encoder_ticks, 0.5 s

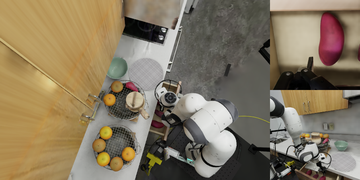R joints -6 20 -13 -156 -14 182 -26, 385 -132 122, 7 -10 -99, -38 92 -12, 78. Camera 353 220 1510, 18 -20 -96, -76 -65 0
1982,2270,1898,270,1883,4119,1753,78

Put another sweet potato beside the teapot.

1973,2279,1902,276,1871,4123,1754,78
